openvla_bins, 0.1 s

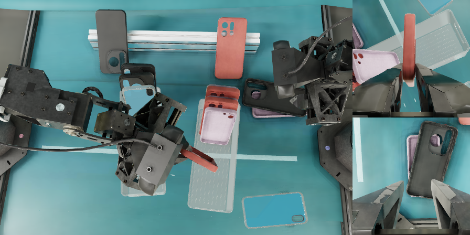R 235 -52 621, -20 18 96, -2 -98 18, 29. L 12 61 551, 68 33 66, -46 89 3, 11. Camera 790, -2 -28 -96

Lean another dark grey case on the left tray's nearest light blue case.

129 122 137 125 133 131 108 131 125 129 121 125 123 0
